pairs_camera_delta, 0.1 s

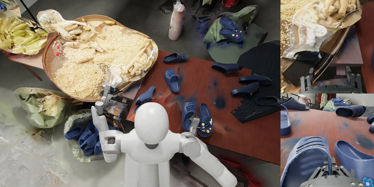R 489 195 1343, 33 -74 59, 93 16 -32, 7. L -241 4 1345, 25 -42 87, 95 26 -15, 70. Camera 1390, -2 -47 -88

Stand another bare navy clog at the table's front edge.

R: position x=-1 y=+4 z=+11 rotation rx=+0.3 ry=-0.1 rz=-0.1 grip=-7
